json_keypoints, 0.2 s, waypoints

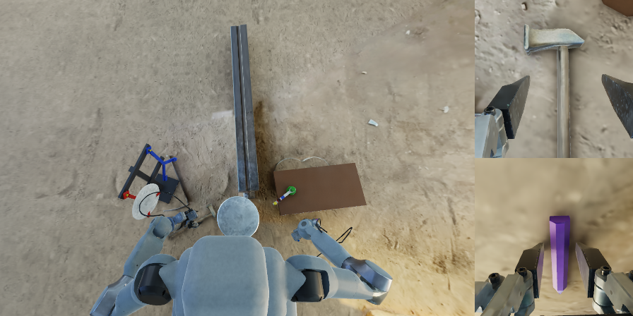R 219 -433 13, 16 -27 -95, 86 51 0, 30. L 260 207 97, 26 -47 -84, -87 -49 0, 65. Camera 79 -26 1516, 36 1 -93, 0 -100 -1
{"right": {"points": [199.8, -401.5, 126.7, 196.8, -446.2, 12.5, 240.3, -420.7, 12.6]}, "left": {"points": [228.2, 263.6, 198.2, 223.0, 186.1, 97.4, 296.8, 227.4, 97.3]}}

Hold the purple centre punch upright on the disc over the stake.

{"right": {"points": [200.6, -401.9, 126.7, 210.6, -438.8, 12.5, 227.9, -428.7, 12.5]}, "left": {"points": [226.9, 264.7, 197.7, 223.0, 186.0, 97.6, 297.2, 228.4, 97.9]}}
